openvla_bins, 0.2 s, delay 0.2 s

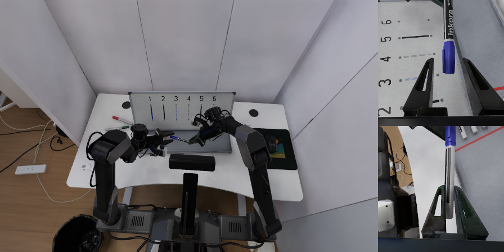R 8 77 1020, -77 40 49, 25 -53 81, 12. L -88 56 1030, 84 -16 52, -17 83 53, 37. Camera 1059, 3 -51 -86

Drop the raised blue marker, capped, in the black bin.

128 128 128 128 128 128 0 128 128 128 128 128 128 0
